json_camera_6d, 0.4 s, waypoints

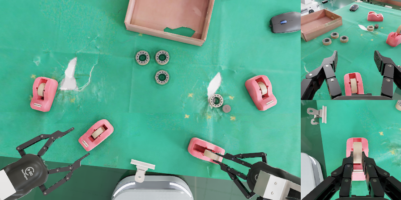R 185 159 619, -71 -23 67, 35 -94 4, 15. L -167 100 534, 81 -48 33, 52 85 -5, 65. Camera 709, -1 -5 -100
{"right": {"position": [0.185, 0.159, 0.619], "rotation": [-0.617, -0.261, -0.742, 0.347, -0.937, 0.041], "gripper": 0.015}, "left": {"position": [-0.167, 0.100, 0.534], "rotation": [0.253, -0.212, -0.944, 0.523, 0.851, -0.051], "gripper": 0.065}}

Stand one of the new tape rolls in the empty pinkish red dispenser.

{"right": {"position": [0.184, 0.159, 0.626], "rotation": [-0.617, -0.262, -0.742, 0.347, -0.937, 0.042], "gripper": 0.000}, "left": {"position": [-0.167, 0.100, 0.534], "rotation": [0.253, -0.214, -0.944, 0.525, 0.850, -0.052], "gripper": 0.065}}
